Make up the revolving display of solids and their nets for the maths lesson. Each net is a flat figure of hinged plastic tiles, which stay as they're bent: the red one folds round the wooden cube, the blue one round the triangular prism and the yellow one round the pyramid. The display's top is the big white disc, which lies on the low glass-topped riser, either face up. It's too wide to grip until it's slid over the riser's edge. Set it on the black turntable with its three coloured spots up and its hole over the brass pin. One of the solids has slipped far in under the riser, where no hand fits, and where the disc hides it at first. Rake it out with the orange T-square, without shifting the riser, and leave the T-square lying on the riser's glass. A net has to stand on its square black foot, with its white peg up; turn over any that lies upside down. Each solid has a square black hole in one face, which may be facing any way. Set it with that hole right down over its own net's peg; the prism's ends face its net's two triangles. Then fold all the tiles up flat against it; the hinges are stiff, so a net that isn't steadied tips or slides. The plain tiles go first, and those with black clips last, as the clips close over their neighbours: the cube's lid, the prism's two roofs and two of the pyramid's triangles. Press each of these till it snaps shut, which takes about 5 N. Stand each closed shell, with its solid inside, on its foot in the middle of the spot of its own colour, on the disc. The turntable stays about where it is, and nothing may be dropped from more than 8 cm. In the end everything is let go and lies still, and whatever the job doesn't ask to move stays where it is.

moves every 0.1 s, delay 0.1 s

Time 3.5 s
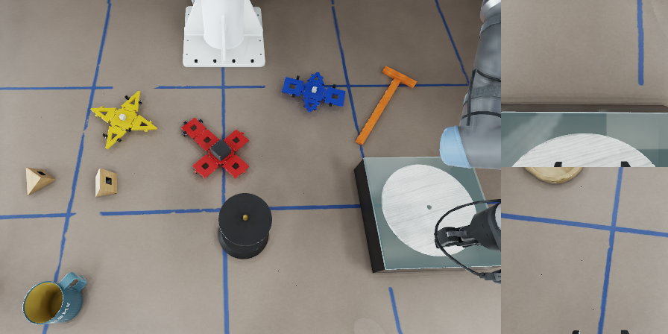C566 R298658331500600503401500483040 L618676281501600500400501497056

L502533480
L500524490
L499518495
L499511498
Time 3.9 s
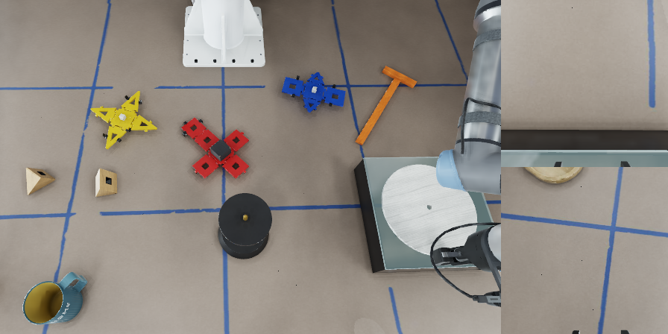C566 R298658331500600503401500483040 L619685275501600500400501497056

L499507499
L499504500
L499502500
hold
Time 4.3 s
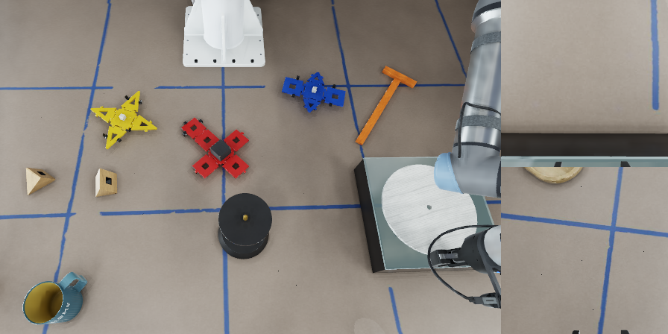C566 R298658331500600503401500483040 L620687275501600500400501497056

hold
hold
hold
hold
L499501499
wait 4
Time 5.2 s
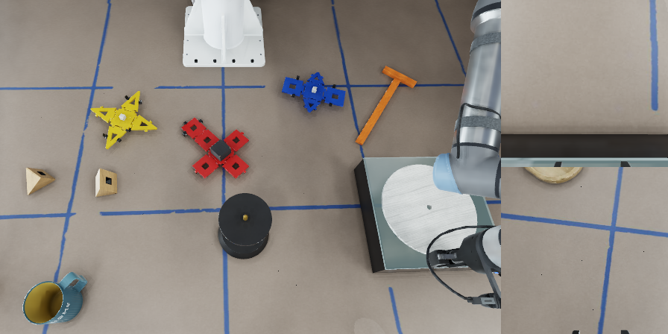C566 R298658331500600503401500483040 L619688275500600500400500497056

hold
L501501501
L500501501
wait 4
L501499501
L501498501
L501498507
L501498512
L500498524
L500499534
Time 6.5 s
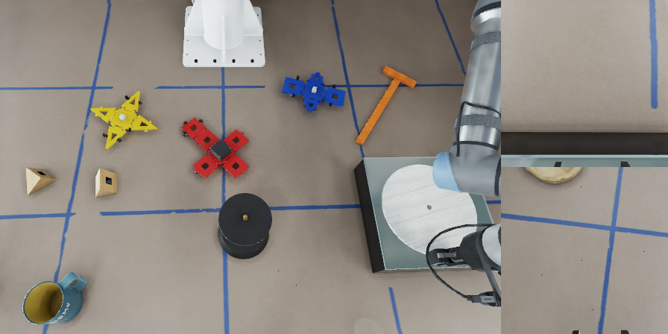C566 R298658331500600503401500483040 L619687276500600500400500497056

L500499542
L500500547
L500500550
L499500551
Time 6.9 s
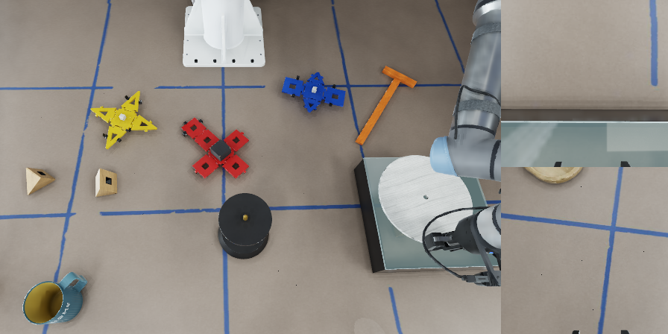C566 R298658331500600503401500483040 L619687285500600500400500497056

L499499543
L500499535
L500499523
L501500514
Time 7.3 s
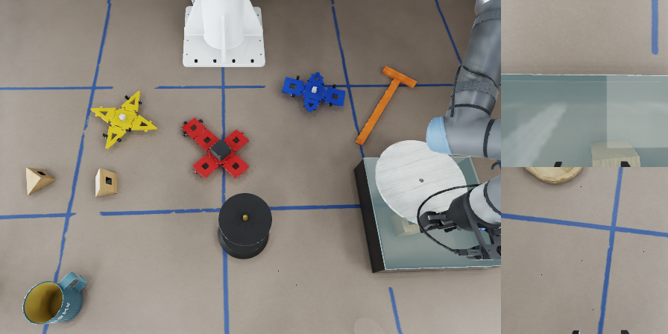C566 R298658331500600503401500483040 L618687295500600500400500497056

L501481503
L501462496
L498441504493507496500
L495425514486514491500
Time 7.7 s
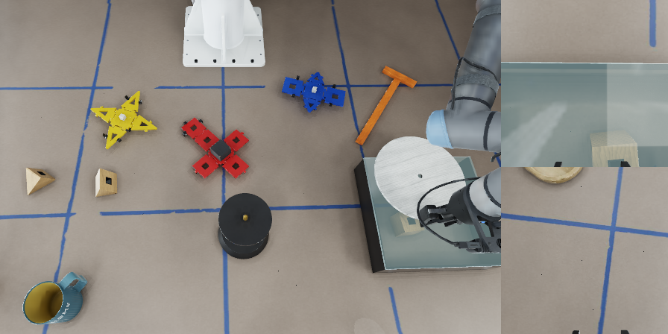C566 R298658331500600503401500483040 L618684297501600500400501497056

L490419536477523483500
L486418554470529477500
L481430571467532471500
L477441582465534467500
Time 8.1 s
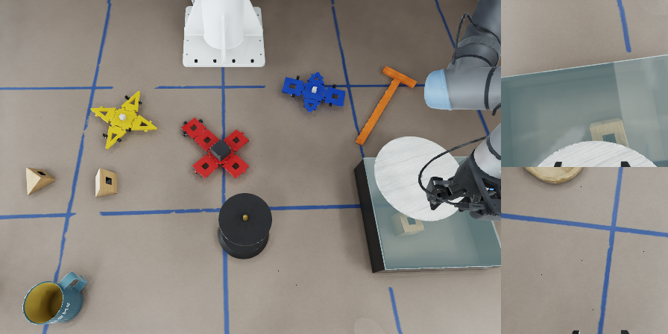C566 R298658331500600503401500483040 L616666304511598483402513513056

L474459591466533463500
L472473597467533460500
L472494595468530456500
L473510592470529454500
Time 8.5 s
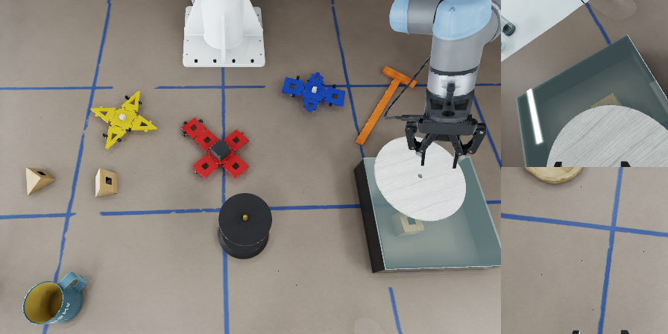C566 R298658331500600503401500483040 L610657325530582451417548530056

L475533582471526451500
L476551574472524449500
L477566565473521447500
L478576558474518446500
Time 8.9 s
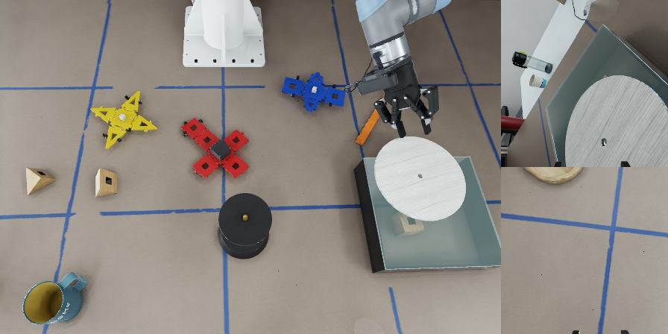C566 R298658331500600503401500483040 L606665345546551427451583528056

L482564541477514456500
L485549526479510467500
L489531514485507479500
L493517507490504488500
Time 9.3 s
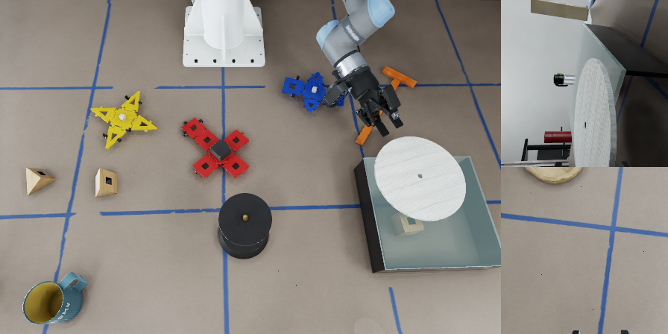C566 R298658331500600503401500483040 L602681356550517415488599512056

L496508503494502494500
L498503501497501497500
hold
hold
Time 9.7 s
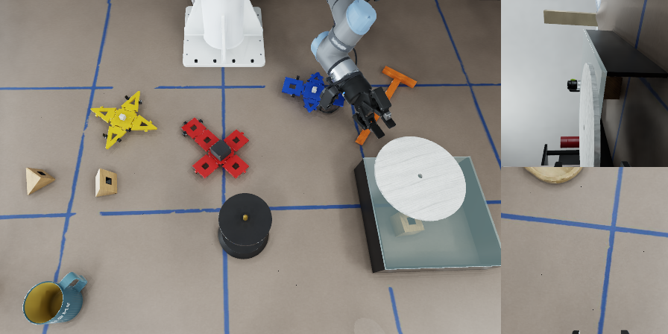C566 R298658331500600503401500483040 L601684358549507413496600506056

hold
hold
hold
hold
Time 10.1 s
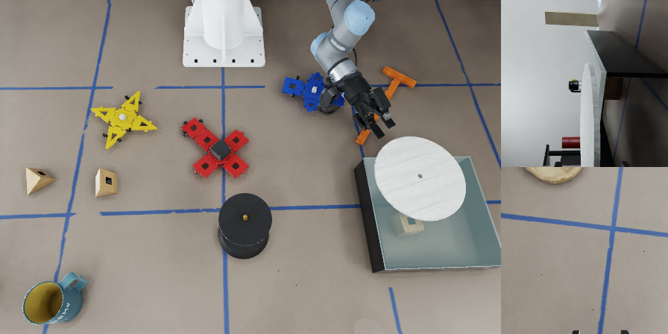C566 R298658331500600503401500483040 L601684358549507413497600506056

L505501492500500500480
L509501483500500500480
L514502475500500500480
L517502470
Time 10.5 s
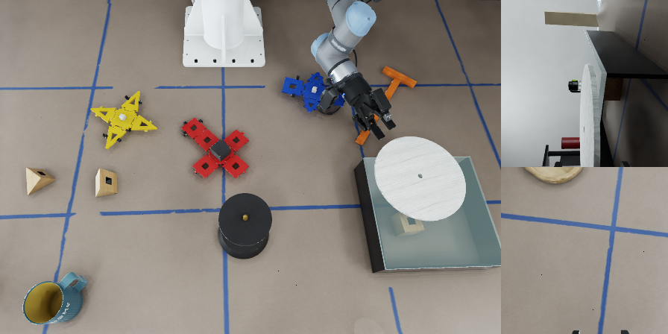C566 R298658331500600503401500483040 L601684356549507413496600506050

L517502470500500500493
L516502472
L512501480
L508500487
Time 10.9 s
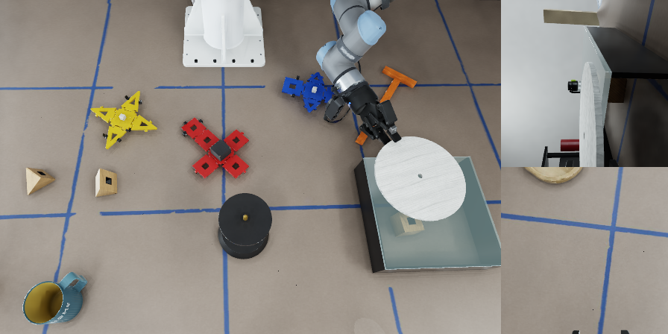C566 R298658331500600503401500483040 L605685349549507413496600506036

L505500493
L503500496
L503500498
L502500499
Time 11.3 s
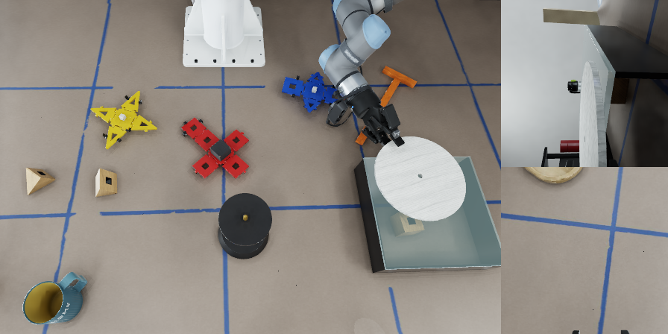C566 R298658331500600503401500483040 L606685347549507413496600506036

L502500499
hold
hold
hold
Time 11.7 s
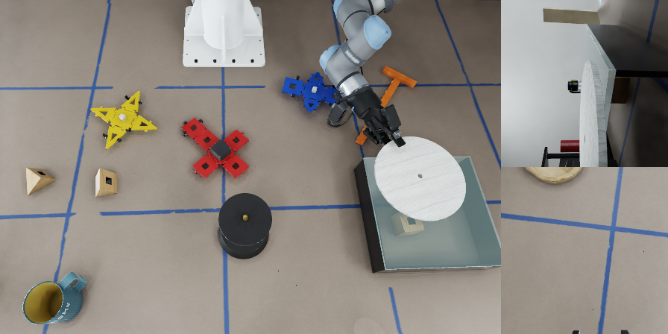C566 R298658331500600503401500483040 L607685346549507413496600506036

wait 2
L500500501500500500464
L499500501500500500464
L500500501500500500464
hold
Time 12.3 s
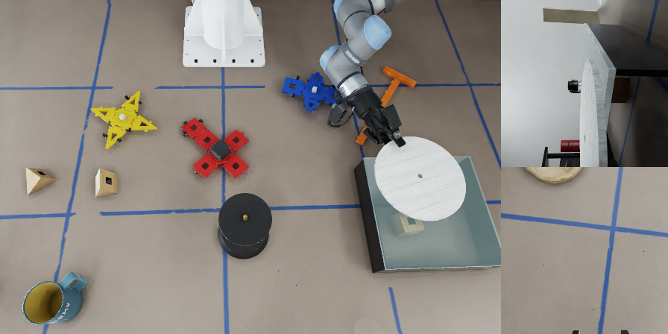C566 R298658331500600503401500483040 L607685346549507413497600506029

L499500500500500500478
L499500500500500500492
L499500500500500500492
L499500500500500500492
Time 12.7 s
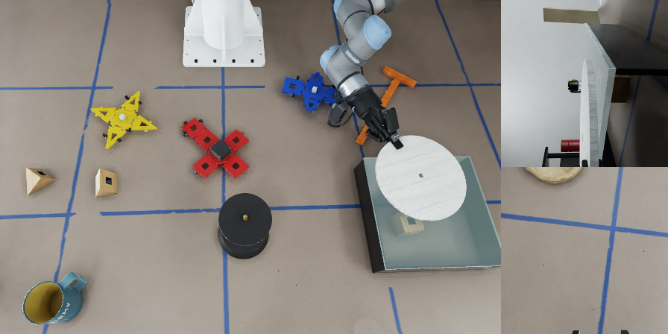C566 R298658331500600503401500483040 L607685347549506413497600506008

L499485500
L499470500
L492451498506500503492
L488436496511500506492
L476422490523500512492
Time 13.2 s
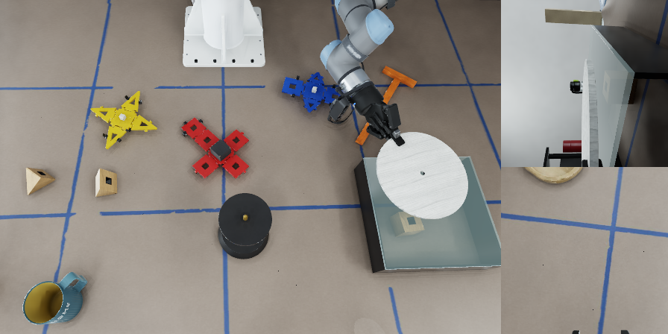C566 R298658331500600503401500483040 L606679347549508413496600507008

L465412486532500517492
L457405481543502518492
L451401477550506518492
L446400472556514513492
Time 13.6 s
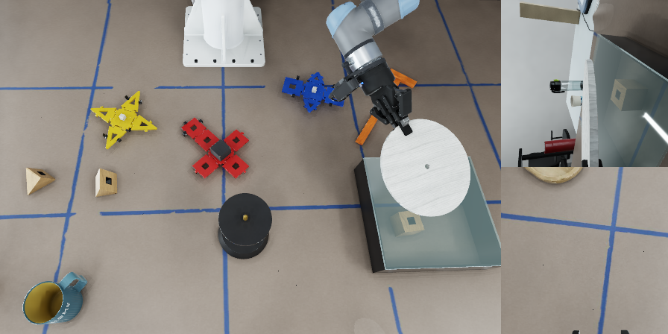C566 R298658331500600503401500483040 L600660343549534420484594531008

L442399468561522509492
L440405466561534502492
L440410464561544497492
L441420465556554493492
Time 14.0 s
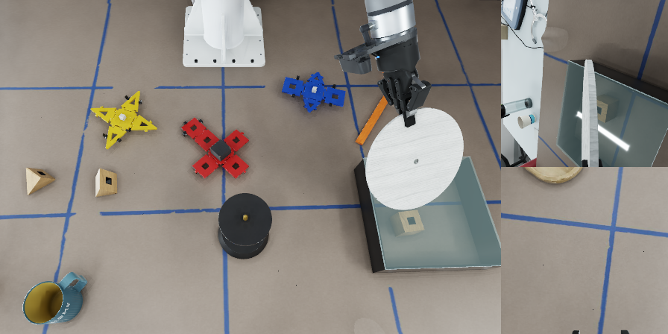C566 R298658331500600503401500483040 L587638336536573442485566574008

L442429465551562490492
L442439467545570488492
L442447468539576487492
L440457470533581484492
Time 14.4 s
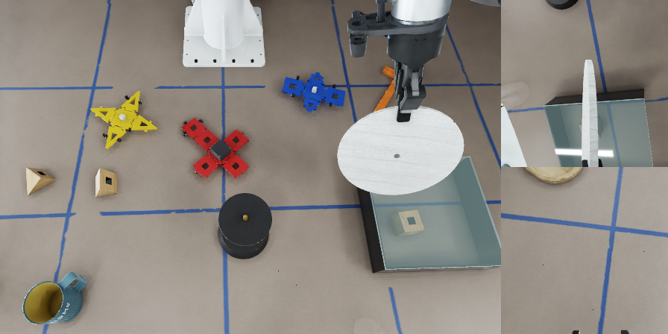C566 R298658331500600503401500483040 L575623329522591464525530592008

L438465472528585483492
L435474475522588479492
L433481478517590476492
L430491481512589471492
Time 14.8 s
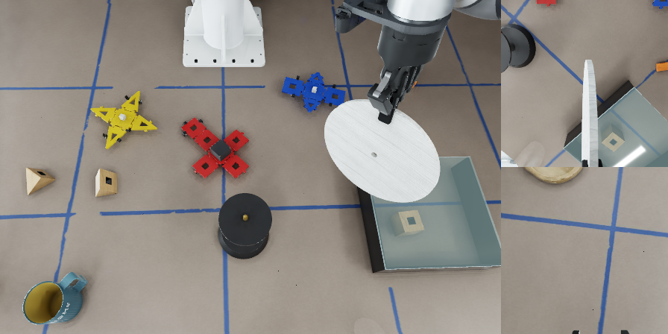C566 R298658331500600503401500483040 L562615323515596475576505565008

L428499485507588467492
L425510488503584461492
L424518491498578457492
L421529494493569450492
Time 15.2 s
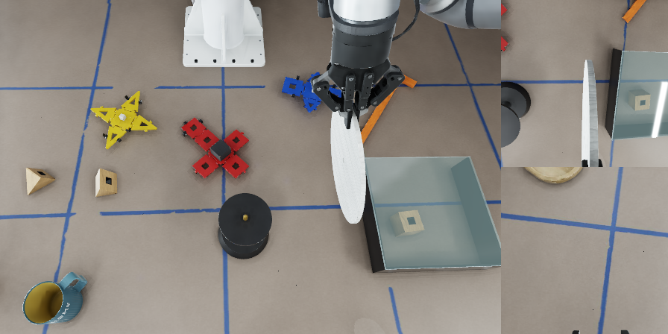C566 R298658331500600503401500483040 L545614319520593469598479499008

L418538496488562446492
L415550496482550442492
L412559497477541440492
L414569496469528442492
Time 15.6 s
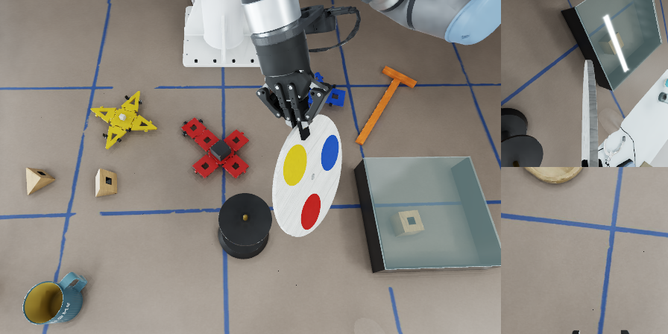C566 R298658331500600503401500483040 L527624317536577447567439457008

L415575495463519446492
L419581492457511452492
L424582490454506458492
L441565492463505469492
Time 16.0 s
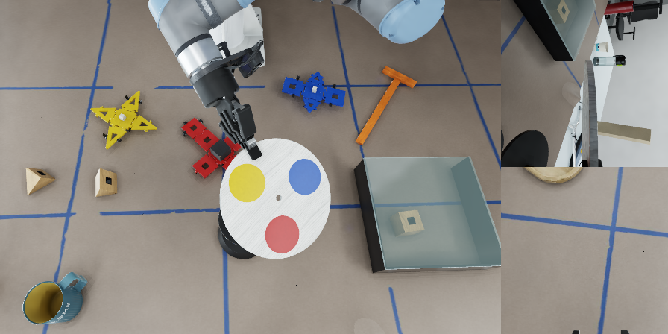C566 R298658331500600503401500483040 L508642315553536424523407472008

L456557495473505479492
L470551497483504487492
L482538498491503493492
L490526498495502496492
